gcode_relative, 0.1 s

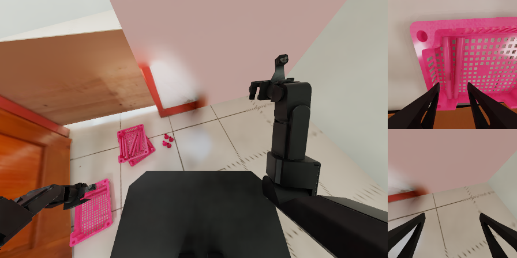R 607 -273 456, 83 -9 -55, -2 -99 14, 99. L 203 621 52, 0 0 -100, -92 -40 0, 50. Base. Camera 220 25 770, 50 0 -87, 0 -100 0

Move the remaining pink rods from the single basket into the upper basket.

T2 G91 G1 X-1.1 Y-2.5 Z-7.3 A-0.1 B0.4 C-0.1 S51.1
